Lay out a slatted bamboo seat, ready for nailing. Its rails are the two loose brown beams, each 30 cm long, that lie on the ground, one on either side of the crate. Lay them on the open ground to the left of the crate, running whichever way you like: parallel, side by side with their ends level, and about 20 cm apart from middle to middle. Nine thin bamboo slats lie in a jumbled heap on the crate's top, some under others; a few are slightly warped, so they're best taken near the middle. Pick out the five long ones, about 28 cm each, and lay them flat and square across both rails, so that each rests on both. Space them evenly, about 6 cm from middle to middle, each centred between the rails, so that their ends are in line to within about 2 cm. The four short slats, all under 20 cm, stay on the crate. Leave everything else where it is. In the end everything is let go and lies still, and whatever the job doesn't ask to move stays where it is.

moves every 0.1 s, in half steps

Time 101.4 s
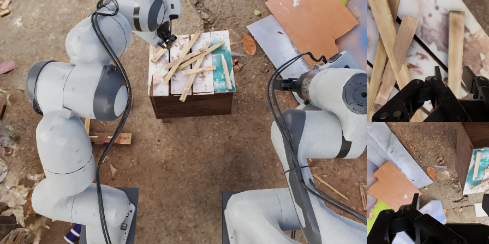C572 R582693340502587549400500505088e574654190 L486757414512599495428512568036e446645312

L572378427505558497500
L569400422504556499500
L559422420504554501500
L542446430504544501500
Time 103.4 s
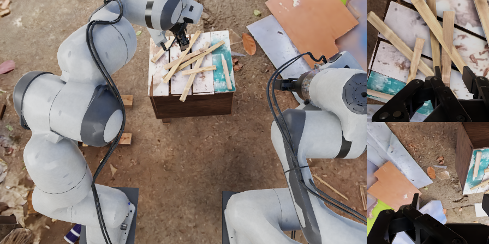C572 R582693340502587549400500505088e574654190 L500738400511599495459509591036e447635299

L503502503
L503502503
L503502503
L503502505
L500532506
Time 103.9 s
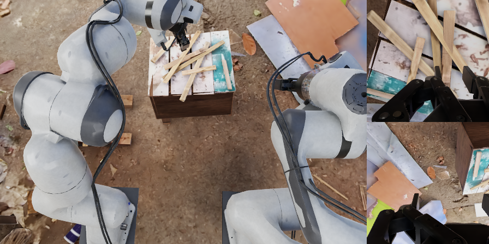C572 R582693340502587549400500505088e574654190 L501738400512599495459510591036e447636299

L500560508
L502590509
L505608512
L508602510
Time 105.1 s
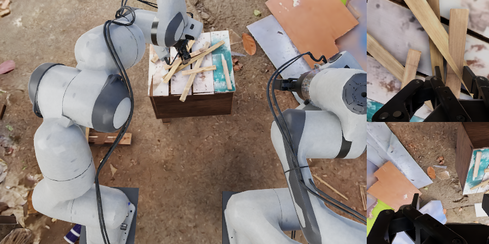C572 R582693340502587549400500505088e574654190 L502761399512599492459512590036e449642307

L500508510506500501500
L500506510506500501500
L500506510506500501500
L500506510506500501500
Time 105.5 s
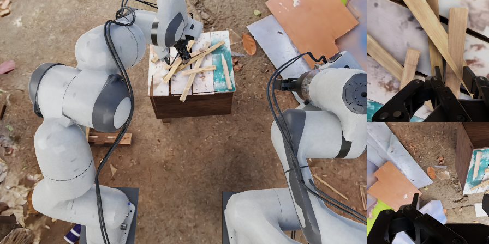C572 R582693340502587549400500505088e574654190 L502761400512599493459512590036e449642308

L498506508
L497504503
hold
hold
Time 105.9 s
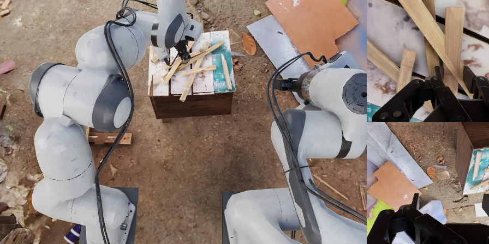C572 R582693340502587549400500505088e574654190 L502762401512599495460510591036e449642308

hold
hold
hold
L502498499500498500464
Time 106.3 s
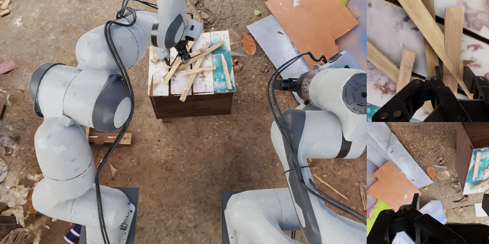C572 R582693340502587549400500505088e574654190 L502762401512599495459509591035e449642308

L502498499500498500464
L500498498500500500466
L501500494498500500476
L501500494498500500480
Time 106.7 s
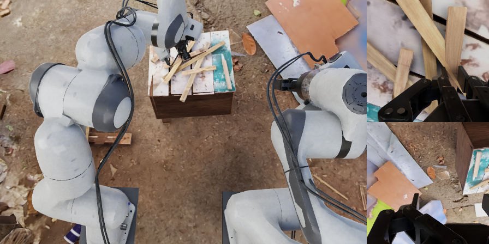C572 R582693340502587549400500505088e574654190 L502762402511599496458509591020e449642308

L501500494498500500480
L501500494498500500480
L501500494
L501500494
L501500494
L501500494
L501500494
L501500494
L501500494
L501500494
L499500496
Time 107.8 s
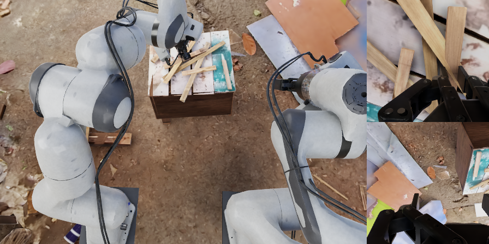C572 R582693340502587549400500505088e574654190 L502762401511599496459509591020e449642308

L499500496
L499480498
L499460498
L488426507498482501490
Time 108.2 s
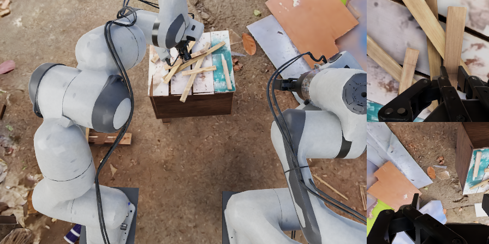C572 R582693340502587549400500505088e574654190 L503760399511599494458510590020e449641307

L476398521498464501490
L445418548495442503490
L417452568495428503490
L426514566495426503490
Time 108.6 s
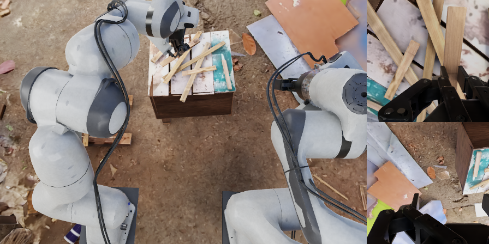C572 R582693340502587549400500505088e574654190 L496751402511599493435512575020e448639304

L445564556493430502490
L477582544496454501490
L498582541502474500490
L506564543506488500490
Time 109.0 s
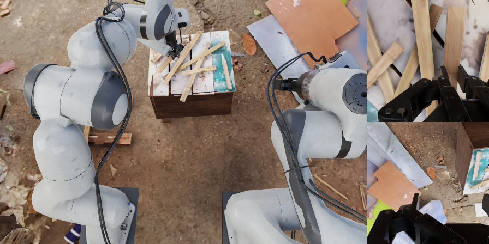C572 R582693340502587549400500505088e574654190 L490761402510599490420515558020e447642308

L506544543509492498490
L504524542509496498490
L501514544511496499490
L499508543511498499490
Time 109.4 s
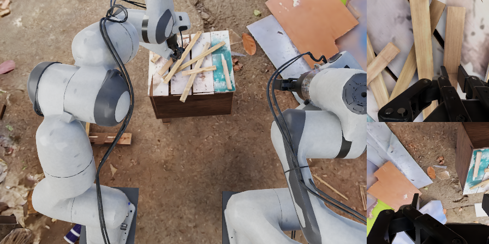C572 R582693340502587549400500505088e574654190 L491765403511599489419515557020e448644310

L499506543511498499490
L500506541511498499490
L500506541511498499490
L500506541511498499490
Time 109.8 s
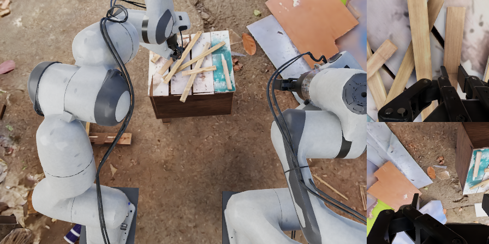C572 R582693340502587549400500505088e574654190 L491766404511599491419514556020e448644311

L500504533506498500490
L502502525
L502502517
L504500509
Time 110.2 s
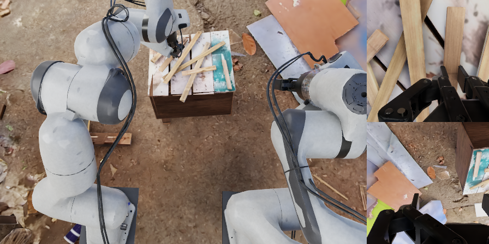C572 R582693340502587549400500505088e574654190 L491766408511599494418513556020e449645312

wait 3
L499500496
L499500496
L499500496
L499500496
L499500496
L499500496
L499500496
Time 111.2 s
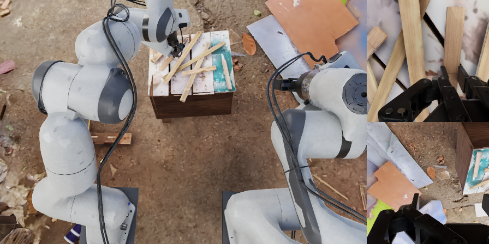C572 R582693340502587549400500505088e574654190 L491766408511599494418513556020e449646312

L499500496500502500516
L499500496500502500516
L499500496500502500516
L499500496500500500509
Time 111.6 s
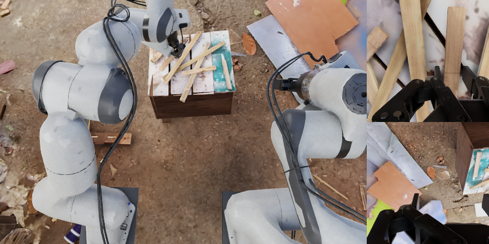C572 R582693340502587549400500505088e574654190 L491766408511599494419513556036e449646312

L497480497
L497460497
L505428495500498502500
L512400493499496504500
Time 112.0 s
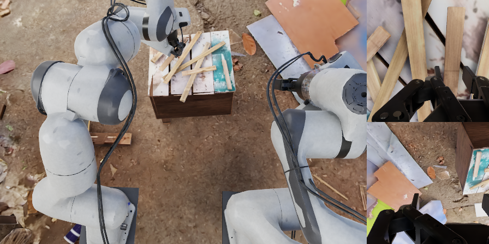C572 R582693340502587549400500505088e574654190 L492763408511599494419513557036e449645311

L527384490499492506500
L540384487498490508500
L543400486498488510500
L540418487498488510500
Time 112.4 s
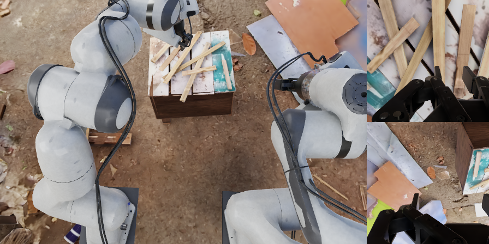C572 R582693340502587549400500505088e574654190 L499748406511599493417513554036e450641306

L529440493500490510500
L517454498499490512500
L501468502500492510500
L493478504500494510500
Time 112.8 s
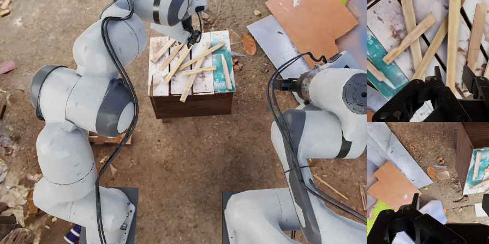C572 R582693340502587549400500505088e574654190 L504743405510599492415513552036e451641305

L486484507502496509500
L484488506502496509500
L486490507502496509500
L486490507502496509500
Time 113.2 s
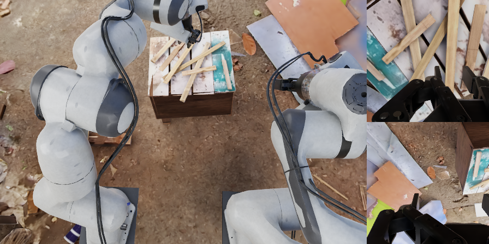C572 R582693340502587549400500505088e574654190 L503742405509599492415512551036e451641305

L488490505500498506500
L493492504
L498494501
hold
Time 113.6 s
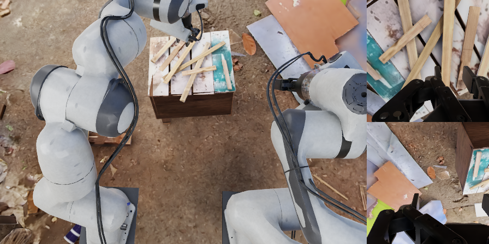C572 R582693340502587549400500505088e574654190 L502741406507600493414509550036e452641305

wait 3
L500534500
L500564502
L502596500
L503616503
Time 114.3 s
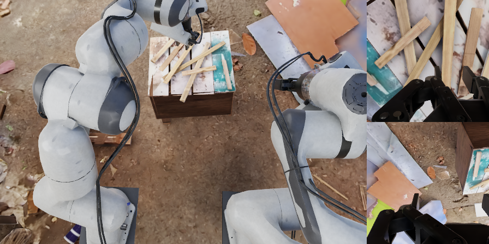C572 R582693340502587549400500505088e574654190 L502748405506599491414510550036e452642307

L505610503
L507594504
L507566504507500498500
L507546504507502498500
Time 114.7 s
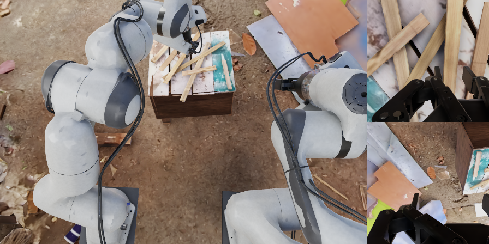C572 R582693340502587549400500505088e574654190 L502761405506599490414510550036e454646311

L505530503507502498500
L503522503506502500500
L503516503506502500500
L503514503507500498500
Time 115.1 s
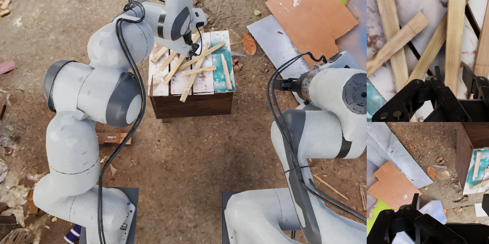C572 R582693340502587549400500505088e574654190 L502763405505599490414510550036e454647312

L503512503507500498500
L503510503
L501510502
L501508502
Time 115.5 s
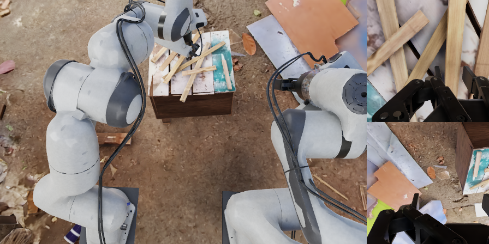C572 R582693340502587549400500505088e574654190 L503764405506599491414509550036e454647312

L502508500
hold
hold
hold
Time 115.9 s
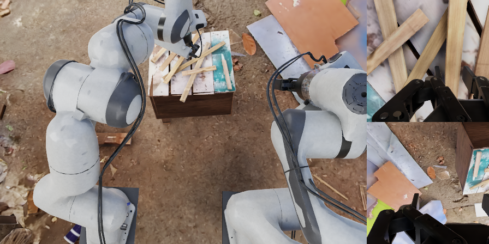C572 R582693340502587549400500505088e574654190 L503765405506600493414509550036e454647312

hold
hold
hold
hold
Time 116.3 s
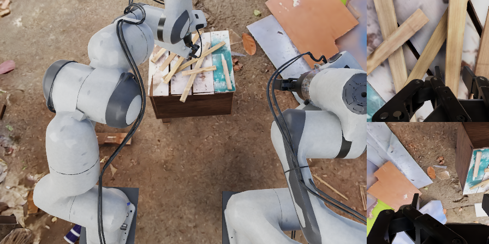C572 R582693340502587549400500505088e574654190 L503765405506600493414509550036e454647312

L500500498498500500464
L500500498498500500464
L499500498498500500466
L496502501498500500476
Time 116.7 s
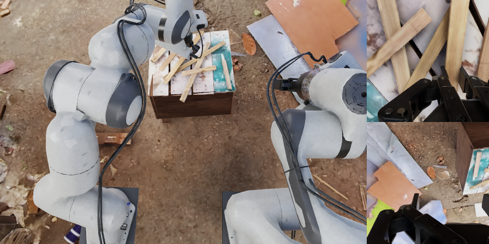C572 R582693340502587549400500505088e574654190 L504764405506600493414509551020e454647311

L494502500498500500480
L494502500498500500480
L494502500498500500480
L494502500
L496482499
L498464500
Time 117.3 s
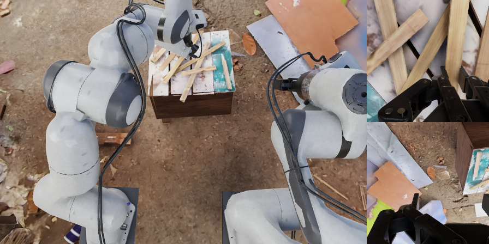C572 R582693340502587549400500505088e574654190 L502764405506600493414509550020e454646311

L500428498
L505392497
L500362494500496500490
L490348489502490500490
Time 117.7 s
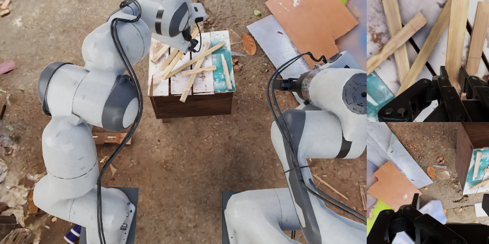C572 R582693340502587549400500505088e574654190 L501754406506600493414508550020e453643308

L474366481502486500490
L459388473502482500490
L454424468502484500490
L454450462502484500490
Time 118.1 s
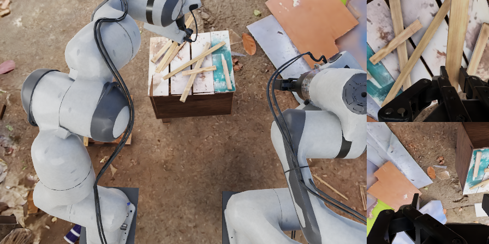C572 R582693340502587549400500505088e574654190 L495739405505600496411507545020e449637301

L471470466500488500490
L488480472500492498490
L502484482500494498490
L509484488
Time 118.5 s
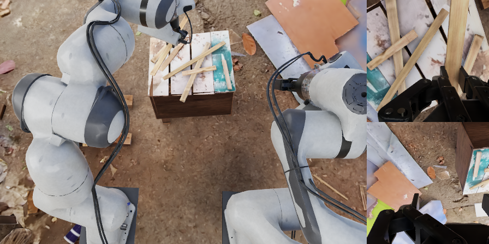C572 R582693340502587549400500505088e574654190 L491738402505600495410506543020e448635297

L512484493
L512484495
L512484495
L510488494
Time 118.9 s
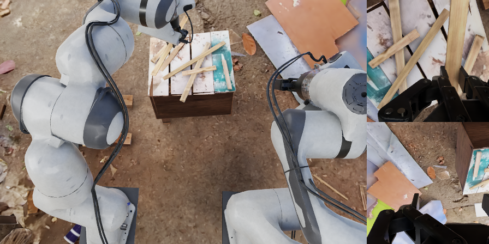C572 R582693340502587549400500505088e574654190 L492736401506600496409507541020e447634297

L507494496
L504500499
hold
L501504502
